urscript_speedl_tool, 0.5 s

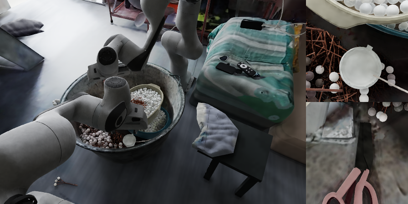R -222 746 787, -17 86 49, -95 -2 -30, 58. L -121 764 478, 0 100 -4, 100 0 -1, 78. Camera 1065, 0 77 64, 100 0 0

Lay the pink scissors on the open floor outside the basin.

speedl(in_tool([-0.004, 0.007, 0.002, 0.00, -0.01, -0.03]), a=5) # right
rq_move(58) # right
speedl(in_tool([0.000, 0.000, 0.000, 0.00, 0.00, 0.00]), a=5) # left
rq_move(0) # left
